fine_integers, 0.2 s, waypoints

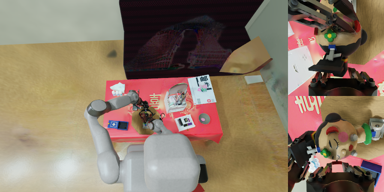R 435 70 176, 52 44 -73, -85 16 -51, 25. L 538 21 155, 11 -37 -92, 12 93 -35, 43. Camera 37 33 1491, 41 0 -91, -3 -100 -2
43499,7018,17571,-16629,17237,-678,2505,53826,2101,15451,1539,29519,-5570,4316

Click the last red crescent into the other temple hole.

43595,6665,17361,-16628,17288,-734,1774,53819,2068,15467,1527,29514,-5598,3882
